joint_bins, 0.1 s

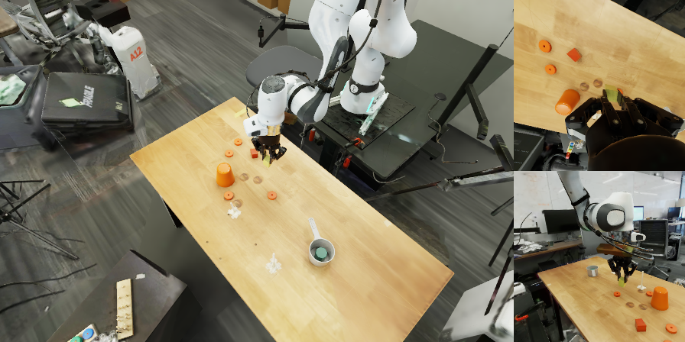R joints 4 22 -2 -130 2 154 -22, 540 15 141, 2 1 -100, -36 93 0, 28. Camera 1015 536 1042, -37 -45 -81, -78 62 0

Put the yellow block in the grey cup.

134 129 128 131 128 126 143 0
